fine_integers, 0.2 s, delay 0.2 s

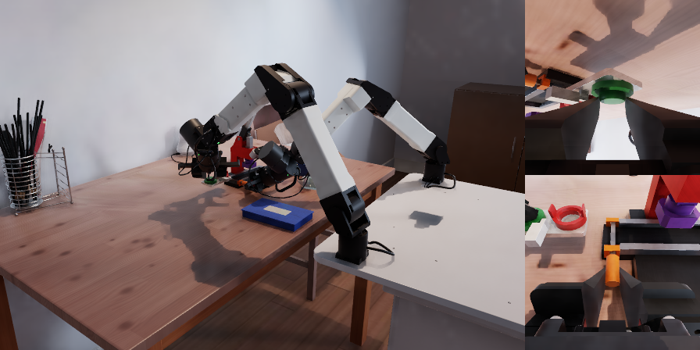R 444 80 14, 85 -7 -52, -8 -100 1, 15. L 513 177 58, 47 -56 -68, 76 65 0, 24. Camera -343 1109 502, 55 -77 -33, -81 -58 1
44406,8032,1393,26985,-997,15083,1457,51331,17665,5816,9857,21427,-4372,2380

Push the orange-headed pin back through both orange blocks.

45317,7982,1296,26994,-938,15028,0,51314,17677,5788,9859,21437,-4372,0
